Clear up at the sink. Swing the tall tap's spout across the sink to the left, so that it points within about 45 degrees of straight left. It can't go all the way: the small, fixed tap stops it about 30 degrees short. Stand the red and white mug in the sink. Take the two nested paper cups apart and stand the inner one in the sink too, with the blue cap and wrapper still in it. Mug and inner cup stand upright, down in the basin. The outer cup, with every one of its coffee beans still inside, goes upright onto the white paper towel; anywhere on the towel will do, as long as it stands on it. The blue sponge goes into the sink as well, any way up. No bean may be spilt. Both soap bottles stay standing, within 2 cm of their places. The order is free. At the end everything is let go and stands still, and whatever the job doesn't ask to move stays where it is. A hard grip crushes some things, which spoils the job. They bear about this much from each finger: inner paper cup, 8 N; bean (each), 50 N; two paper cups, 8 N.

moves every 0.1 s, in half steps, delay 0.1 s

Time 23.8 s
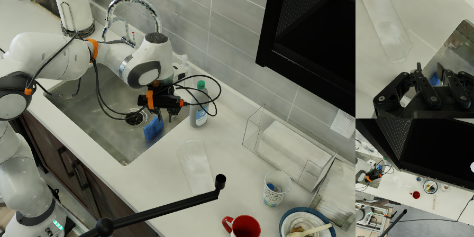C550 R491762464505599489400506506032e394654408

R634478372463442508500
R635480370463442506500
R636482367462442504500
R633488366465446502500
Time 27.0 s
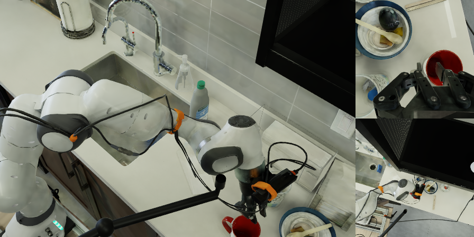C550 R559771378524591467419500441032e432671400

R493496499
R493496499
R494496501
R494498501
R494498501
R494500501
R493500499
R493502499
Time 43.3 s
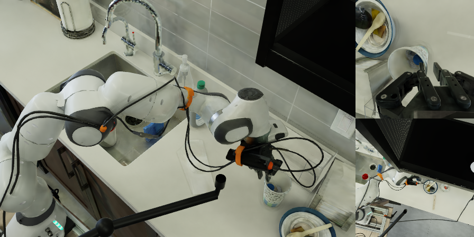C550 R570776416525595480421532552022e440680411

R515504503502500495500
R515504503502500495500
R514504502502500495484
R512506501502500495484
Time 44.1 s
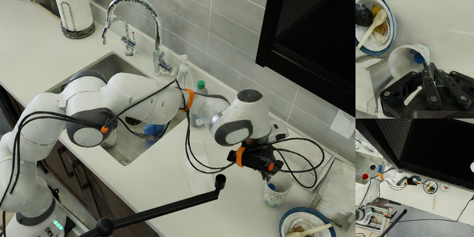C550 R572776417528594481422534552007e441681411

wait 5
R504500498
R506500495
R506486495
R506474495
R507460496
R505446497
R503450496
R495460496
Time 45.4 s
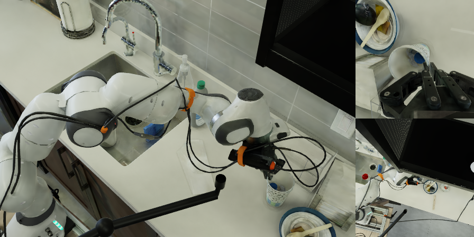C550 R574774417530594481422535552007e441680410

R491470496
R489476497
R489478497498500505500
R489478497
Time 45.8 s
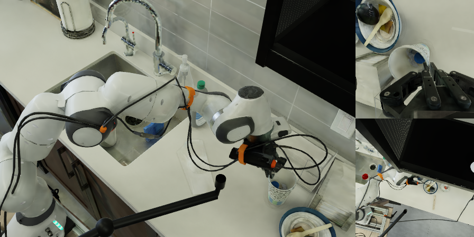C550 R574772417530593481423536553007e441680410

R492480497
R495484498
R496492500
hold
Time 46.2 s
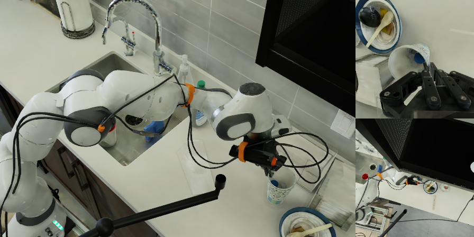C550 R573769416528594480423535553007e440679410

R500504500
R500506500
R500506500
R500506500
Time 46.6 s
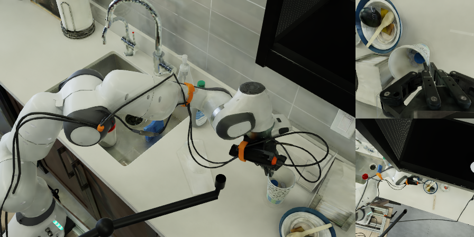C550 R573769416528594480422534552007e440679410

R500506500
R500506500
R500506500
R500506500
R500504500
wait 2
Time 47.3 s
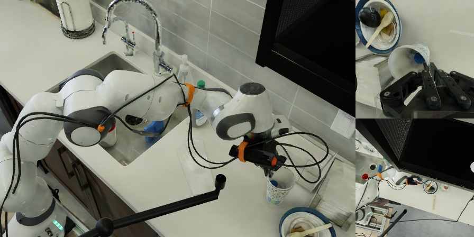C550 R573769416528594480422534552007e440679410

hold
hold
hold
hold
hold
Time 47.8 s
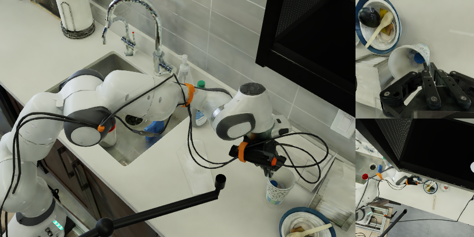C550 R573769416528594480422534552007e440679410

hold
hold
hold
hold
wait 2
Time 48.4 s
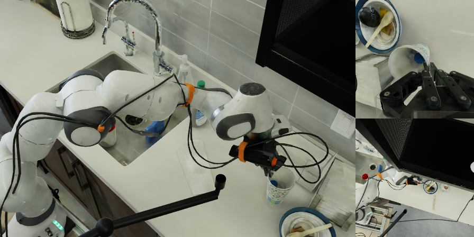C550 R573769416528594481422534552007e440679410

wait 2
R486500507
R472498515
R441496530
R416492546
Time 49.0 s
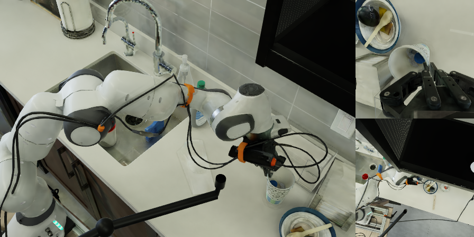C550 R572770417528594481422534552007e439678410

R388486558
R372482562
R363482557
R361482554
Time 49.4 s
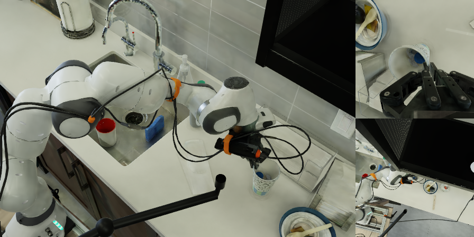C550 R560770426528595483421533551007e432672412

R361484549
R363484548
R365484547
R366484549
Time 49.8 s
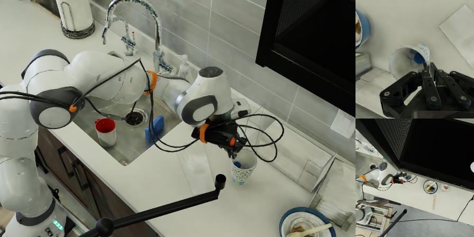C550 R543770436527595482420532551007e420664412

R368482550
R371482551
R373484550
R376486548497504495500
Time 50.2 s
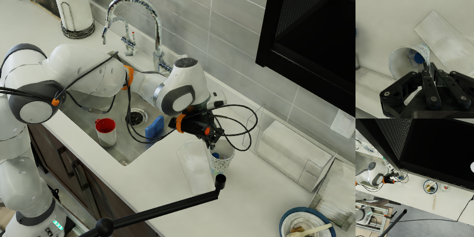C550 R525769445526595482420532551007e409659411

R393496537497504495500
R411504528497504495500
R443516511497504495500
R470524499497504495500
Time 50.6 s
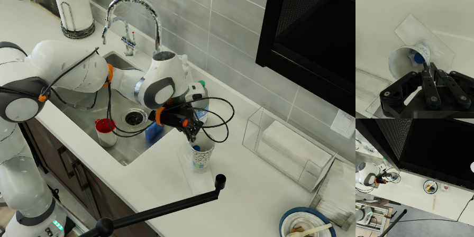C550 R509771453526595483420531551007e401656409

R490526494497504495500
R501526493497504495500
R506516495497504495500
R511508495497504495500
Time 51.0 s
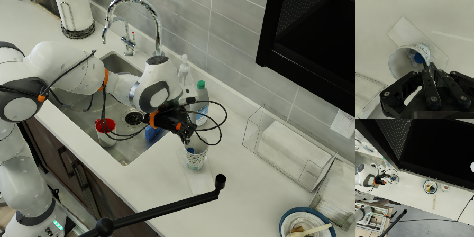C550 R505775453526595483420531551007e400656409

R513500495497504495500
R513498495497504495500
R513498495495504496500
R512498494495504496500
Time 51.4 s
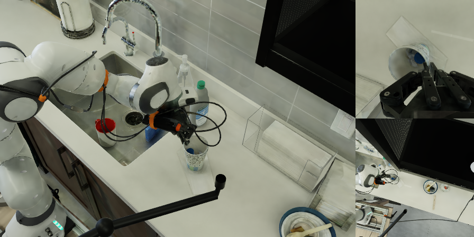C550 R505776453526595483420532551007e400656409

R512500496497504495515
R510498497498502496515
R507498501499502498513
R505500502
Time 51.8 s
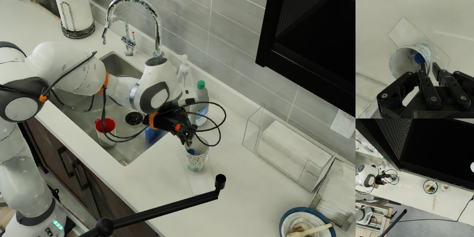C550 R506776452528594481422534552020e401656409

R505500502
R504500503
hold
hold
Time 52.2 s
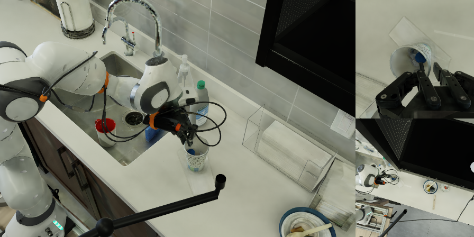C550 R507776452528594481422534552022e401656409

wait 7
R493478504
R486456507
R485446506505500511532
R483440502513500520532
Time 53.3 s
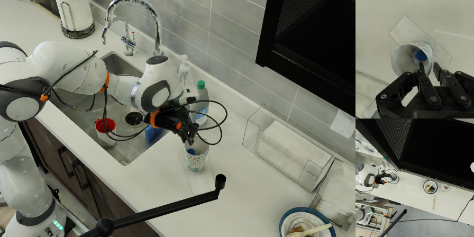C550 R507774453529594481422534553023e401656409

R505458484524498537530
R534480465532496549521
R550502456530496545513
R559518458524496537500
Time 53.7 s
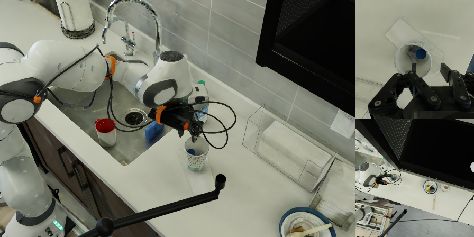C550 R508768451513599491419516556052e401656408

R543524482515494524500
R521520502508494516500
R506510515507494510500
R497500515505496506500
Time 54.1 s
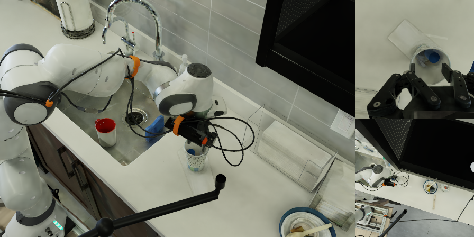C550 R515771445502600497418503557054e409658409

R495494512505496506500
R492494511505496506500
R496494509505498504500
R497498504
